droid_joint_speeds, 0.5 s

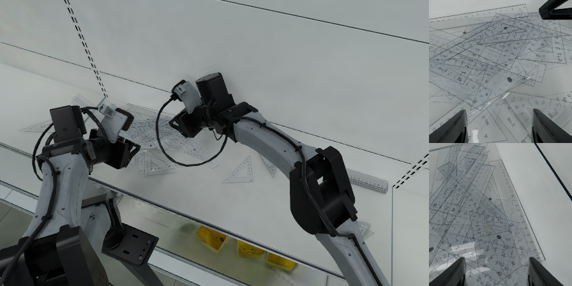R joints 55 154 135 -20 -20 -8, 344 291 78, 14 81 -58, 97 -23 -9, 49. L joints 40 40 20 -34 32 35, 209 370 90, 73 -9 -68, -11 -99 1, 50. Camera -122 -1 725, 54 21 -82, 37 -93 0

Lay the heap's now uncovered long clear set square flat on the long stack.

[0.00, 0.06, 0.07, -0.01, 0.00, 0.00, 0.50, 0.05, 0.04, 0.01, -0.01, 0.03, 0.07, 0.48]
